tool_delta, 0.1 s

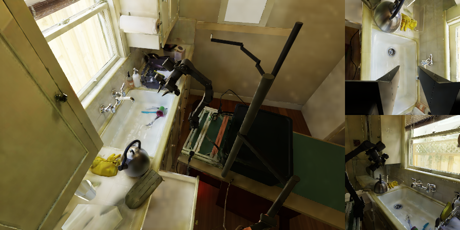R -76 688 829, -63 74 -24, -77 -61 18, 31. Camera 1250, 0 73 68, 100 0 0

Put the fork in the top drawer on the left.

R489508512501499502499
